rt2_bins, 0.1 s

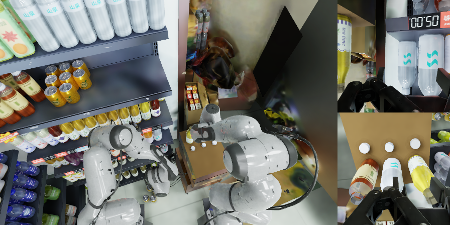R 466 -233 -385, 11 1 -99, -8 100 0, 54. L 418 20 -505, 93 -13 -35, 14 99 0, 82. Camera -86 8 740, 55 -2 -84, -8 -100 -3

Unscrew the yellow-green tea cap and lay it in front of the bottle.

0 128 128 128 127 127 127 100 128 128 128 128 128 128 17
